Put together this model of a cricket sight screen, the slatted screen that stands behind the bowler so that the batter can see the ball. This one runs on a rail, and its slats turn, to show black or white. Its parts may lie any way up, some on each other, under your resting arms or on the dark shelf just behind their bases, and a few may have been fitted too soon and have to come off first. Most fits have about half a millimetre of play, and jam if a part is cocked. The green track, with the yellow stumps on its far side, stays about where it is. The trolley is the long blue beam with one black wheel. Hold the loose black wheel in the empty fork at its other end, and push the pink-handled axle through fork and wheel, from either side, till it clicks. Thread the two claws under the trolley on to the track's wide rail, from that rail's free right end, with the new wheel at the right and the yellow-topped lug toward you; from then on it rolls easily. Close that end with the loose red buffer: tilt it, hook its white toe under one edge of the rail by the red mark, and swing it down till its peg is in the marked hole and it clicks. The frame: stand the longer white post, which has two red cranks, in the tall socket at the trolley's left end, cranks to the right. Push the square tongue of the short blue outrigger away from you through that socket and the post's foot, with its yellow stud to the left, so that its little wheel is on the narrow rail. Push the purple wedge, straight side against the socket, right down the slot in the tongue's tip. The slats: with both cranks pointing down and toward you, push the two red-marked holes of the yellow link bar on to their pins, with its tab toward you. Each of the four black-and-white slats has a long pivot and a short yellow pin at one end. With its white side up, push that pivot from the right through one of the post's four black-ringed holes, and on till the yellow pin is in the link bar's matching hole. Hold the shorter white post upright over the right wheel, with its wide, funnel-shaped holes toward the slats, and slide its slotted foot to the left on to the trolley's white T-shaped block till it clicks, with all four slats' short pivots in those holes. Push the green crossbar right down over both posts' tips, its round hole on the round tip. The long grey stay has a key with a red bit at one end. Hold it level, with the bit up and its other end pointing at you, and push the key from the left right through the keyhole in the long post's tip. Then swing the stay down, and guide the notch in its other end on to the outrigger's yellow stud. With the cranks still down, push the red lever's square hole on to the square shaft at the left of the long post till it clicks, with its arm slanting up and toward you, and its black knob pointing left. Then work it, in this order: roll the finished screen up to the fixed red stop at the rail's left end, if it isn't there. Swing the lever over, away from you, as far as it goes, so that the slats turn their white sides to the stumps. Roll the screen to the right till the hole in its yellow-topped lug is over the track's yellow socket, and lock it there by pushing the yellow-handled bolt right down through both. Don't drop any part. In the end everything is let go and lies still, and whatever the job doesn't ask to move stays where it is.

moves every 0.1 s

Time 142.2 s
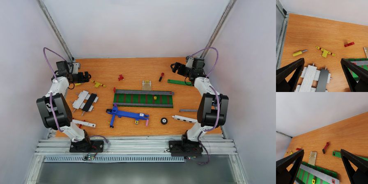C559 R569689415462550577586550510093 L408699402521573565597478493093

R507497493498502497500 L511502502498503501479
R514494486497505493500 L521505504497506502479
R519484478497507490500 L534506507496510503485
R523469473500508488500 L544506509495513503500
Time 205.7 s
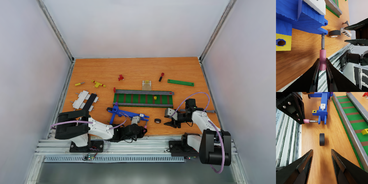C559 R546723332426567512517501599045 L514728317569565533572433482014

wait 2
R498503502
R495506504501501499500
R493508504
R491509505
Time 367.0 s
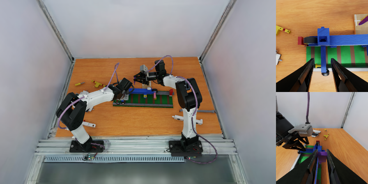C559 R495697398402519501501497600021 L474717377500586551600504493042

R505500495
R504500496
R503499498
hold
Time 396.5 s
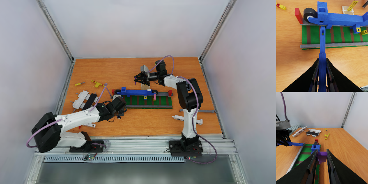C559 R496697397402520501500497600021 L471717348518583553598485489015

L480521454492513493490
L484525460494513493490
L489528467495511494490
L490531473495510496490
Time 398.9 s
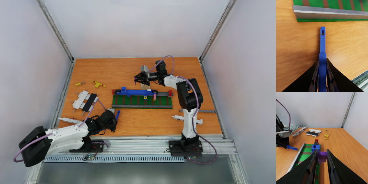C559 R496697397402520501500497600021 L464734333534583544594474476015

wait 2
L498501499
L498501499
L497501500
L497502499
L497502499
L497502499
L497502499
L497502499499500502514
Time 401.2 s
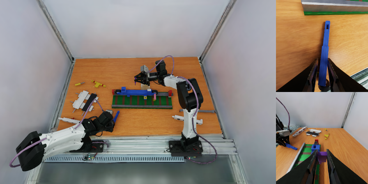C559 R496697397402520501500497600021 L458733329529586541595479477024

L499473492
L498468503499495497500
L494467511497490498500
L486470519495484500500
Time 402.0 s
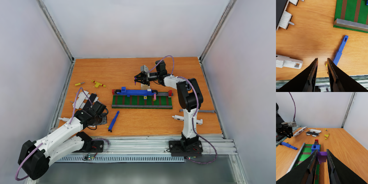C559 R496697397402520501500497600021 L444723334509594534598486511024

L478484516490481497500
L478485514491481496500
L478486513491481495500
L478487511492481495500
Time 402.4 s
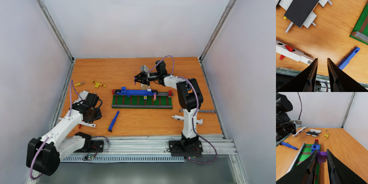C559 R496697397402520501500497600021 L435721336501597524594491534024

L477488511492480494500
L477489510493480493500
L477489509493480493500
L477490508493480492500
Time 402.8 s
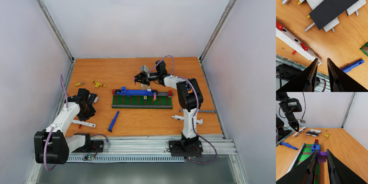C559 R496697397402520501500497600021 L423721337499600508580496560024

L477489507494480492500
L476491506495480491500
L476492504495480491500
L476493503496479490500
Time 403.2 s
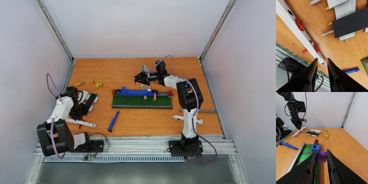C559 R496697397402520501500497600021 L414720336503600499565499576024

L476494503497479490500
L475496502498479490500
L477497502499481490500
L484496504501486492500
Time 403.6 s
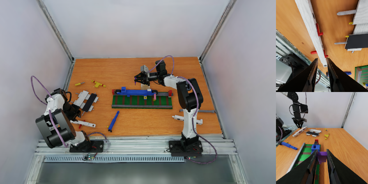C559 R496697397402520501500497600021 L404721332514599492542502591024

L487497506503489494500
L489497507504491495500
L489498507504491496500
L489499508504492496500
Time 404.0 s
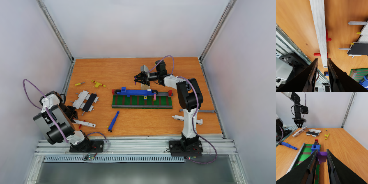C559 R496697397402520501500497600021 L401722331519598491531502595024

L492499508504494497500
L494500508504495497500
L494501508504496498500
L494502508504496498500
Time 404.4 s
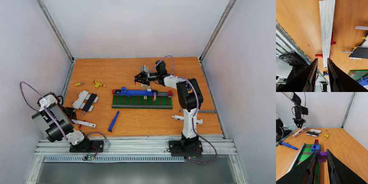C559 R496697397402520501500497600021 L399723329523597490526504596024

L495501509504497498500
L496500510505498499500
L497499512506499500500
L497498512506499501500
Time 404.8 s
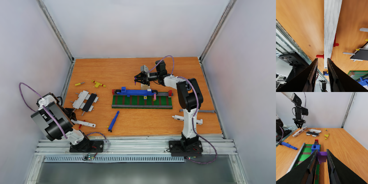C559 R496697397402520501500497600021 L399724328524596489525505597024

L497497512506499501500
L497497512506499501500
L497497511506499501500
L497497510505500501500
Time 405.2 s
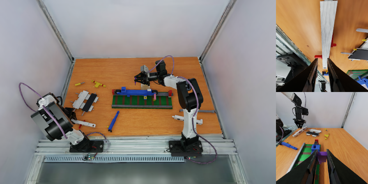C559 R496697397402520501500497600021 L399724330525597492524502597024

L497497507504500501500
L497497505
L498498502
hold
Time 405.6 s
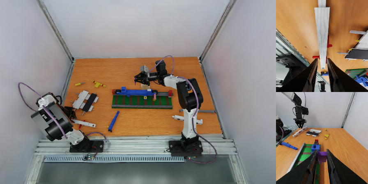C559 R496697397402520501500497600021 L398724332524597495524499597024

hold
hold
hold
hold
L500500499499500500522
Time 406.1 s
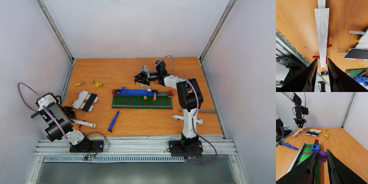C559 R496697397402520501500497600021 L398723332524597495524499597027

L500500499499500500522
L501500499499500500515
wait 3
L502506500500500501500
L503511502
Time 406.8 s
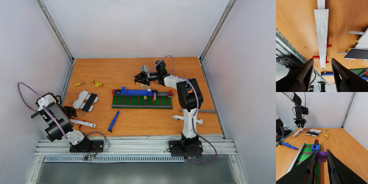C559 R496697397402520501500497600021 L398723332524597496524498597045

L504515502
L506518500500500501500
L508520498
L508520497
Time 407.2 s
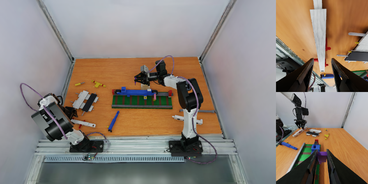C559 R496697397402520501500497600021 L398726333522597497524497597045

L506519498
L506518497
L506517497
L508516495497500498500
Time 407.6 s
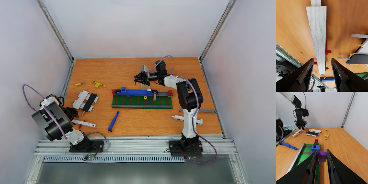C559 R496697397402520501500497600021 L398729333521598498524497597045

L509516494497500498500
L509516493496500497500
L509514494497500498500
L507511495497500498500
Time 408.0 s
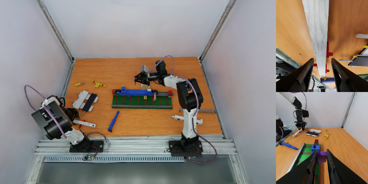C559 R496697397402520501500497600021 L399731333522598497525497597045

L507509495497500498500
L506508495497500498500
L506508495497500498500
L506508495497500498500
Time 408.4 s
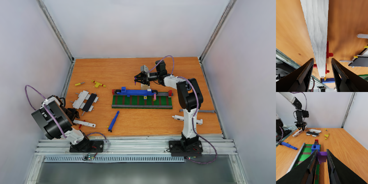C559 R496697397402520501500497600021 L399732332522597497525498597045

L506507495
L504505496
L502502498
hold
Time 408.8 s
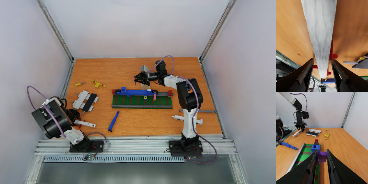C559 R496697397402520501500497600021 L401733331524597495525499597045

L500500500500500500465
L500500500500500500465
L500500500500500500476
L500500500500500500491
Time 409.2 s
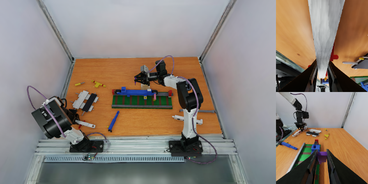C559 R496697397402520501500497600021 L401733332523597495524499597020

L501500500500501500490
L501500500500500500490
hold
hold
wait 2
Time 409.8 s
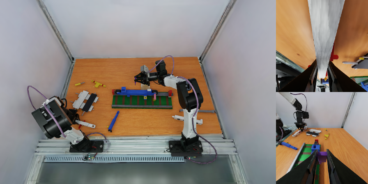C559 R496697397402520501500497600021 L401733332523597495524499597020

R499495495495501499530 L502491496499500499490
R498489490489501499530 L505481493497500498490
R499487481482502498525 L503473495498501499490
R500483473478503497500 L499465499499502501490
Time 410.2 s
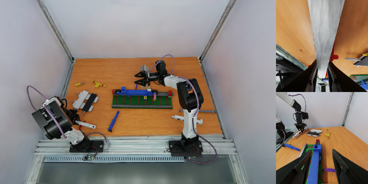C559 R497697395402521500502507600050 L402731330525597493525501597020

R500485465476503497500 L490459513503507507490
R500491460474503496500 L486457523506511511490
R501501459471503496500 L487461529507516514490
R502508460470504495500 L488466532508519516490
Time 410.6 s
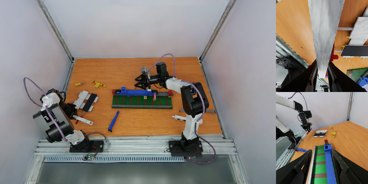C559 R497694385403523497504529596050 L400721337515599496535498594020

R503512461470504495500 L490471533508520517490
R503513461471504494500 L491473535509521518490
R503514461473504495500 L491472539511520519490
R504516461474504495500 L491471544514521520490
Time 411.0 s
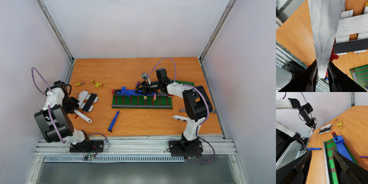C559 R498698375404526494508550586050 L400717344504600498551500586020

R504519463477504495500 L492469549516520520490
R503520467480503496500 L494468552518520521490
R502520475486503496500 L497466554519519521490
R502520481490502497500 L500465555520519520490
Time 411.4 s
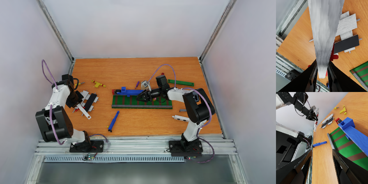C559 R500706363405530490514570570050 L403712356488599509570502571020

R500512489495501498500 L504462556521518520490
R499505494 L506460557523518519490
R498501497 L502464547520513515490
R498501497 L505462546521512514490
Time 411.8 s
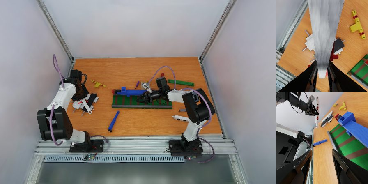C559 R501708362405530489515572568050 L408708366479595523582504558020

R498501497 L507458547522511514490
R498501497 L508459544521510513490
R499501497 L515455547523511513490
R500501498 L515453546524511513490
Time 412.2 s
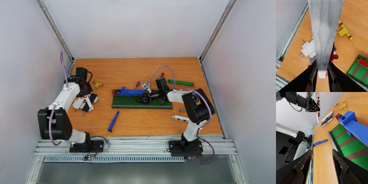C559 R500708361405530489515572568050 L413704374475590535588506548020

L515454544523510512490
L519451544524510511490
L521449544526509510490
L521449542525509509490
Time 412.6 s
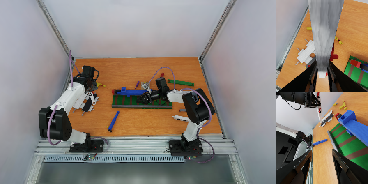C559 R500709361405531489515572568050 L420700380473584546592508538020

L526448541526509508490
L528445539527508508490
L529444538528508507490
L533443536528508506490
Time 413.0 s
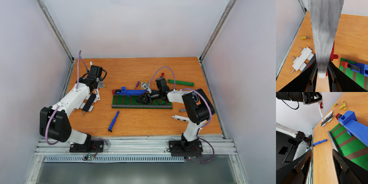C559 R500708361405530489515571568050 L432694387475575562596510526020

L533441534529507505490
L535440532529507504490
L538440528529506502490
L538440525529505501490
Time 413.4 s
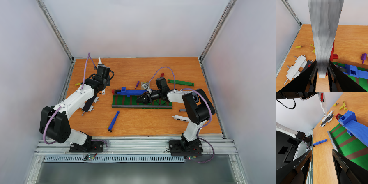C559 R500708361405530489515571568050 L444687391480563575598511516020

L539441522529505500490
L528448519525503499490
L528451515525502498490
L530454511524502497490
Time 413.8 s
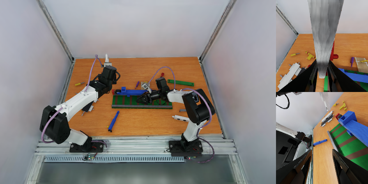C559 R500708361405530489515571568050 L455680394486551585599510510020

L538456507525504497490
L530462506521502497490
L528468503520502495490
L529471500521502494490
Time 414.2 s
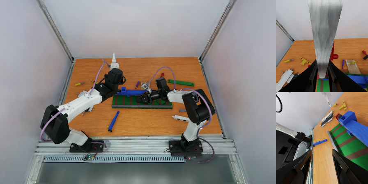C559 R500708361405530489515571568050 L467675393493540591600508504020

L529474497520502494490
L528485494518503494490
L519491495516501494490
L511495497513499494490
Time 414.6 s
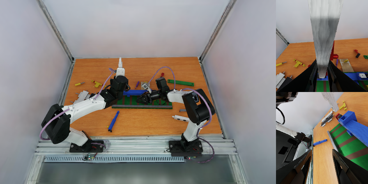C559 R500708361405530489515571568050 L475679388500533595600508497020

L505496500511498494490
L502493503511498494490
L498491505510497494490
L499489505509497494490
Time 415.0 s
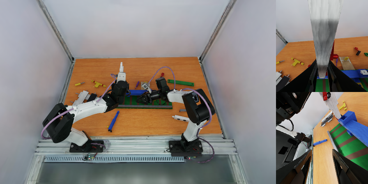C559 R500708361405530489515571568050 L476685387501531595600508497020

L499487506509497495490
L499486507508497495490
L498488506508497496490
L498490506507497496490
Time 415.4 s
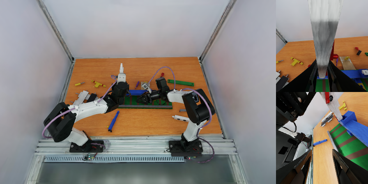C559 R500708361405530489515571568050 L476686387501530595600507497020

L497491506507497496490
L497492506506497497490
L497492506505497497490
L497492506505497498490
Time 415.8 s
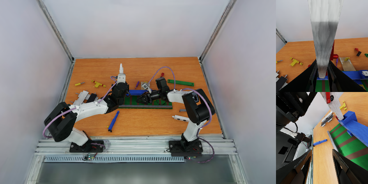C559 R500708361405530489515571568050 L476687387501529596600506498020

L497492505504497498490
L497492505504497498490
L497492505504498499490
L497492505504498499490
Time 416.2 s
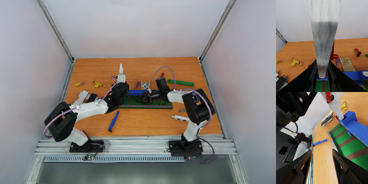C559 R500708361405530489515571568050 L476687387500528596600506498020

L497492505504498499490
L498492503503498498490
L499492502503499498490
L499492502502499498490
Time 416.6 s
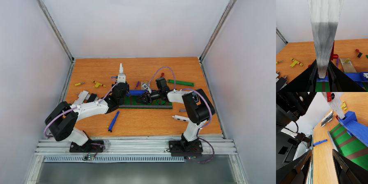C559 R500708361405530489515571568050 L476686388499526596600506499020

L500493501
L500495501
L500495501
L500495501
L500496501
L500496501
L500496501
L500496501
L500496501
L500496501
L501496500
L501496500
L501496500
L503496498502501497490
L504496496503502495490
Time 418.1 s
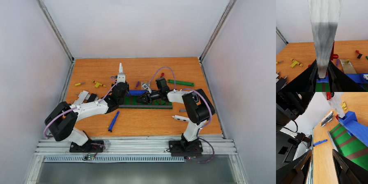C559 R500708361405530489515571568050 L475685388499526597600505500020

L504497496502502495490
L503500496501502496490
L502505496
L503508496
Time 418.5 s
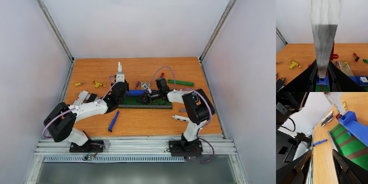C559 R500708361405530489515571568050 L476682388500523597600501500020

L503510496
L503510496
L502510497
L501509497
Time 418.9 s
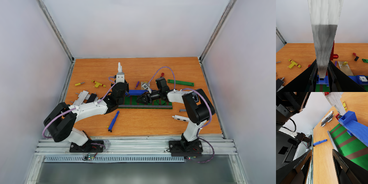C559 R500708361405530489515571568050 L476683388501523597600500499020

L501507498
L500504499
L500502500
hold
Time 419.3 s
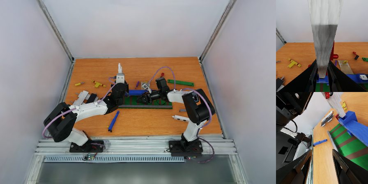C559 R500708361405530489515571568050 L476684387501524597600500498020

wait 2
L499502501
L499504501
L499505501
L500507501
L500508501
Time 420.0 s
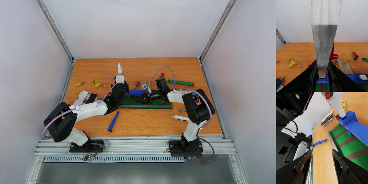C559 R500708361405530489515571568050 L476685387502523597600500498020

L500509501
L500511501
L501512501
L501510501
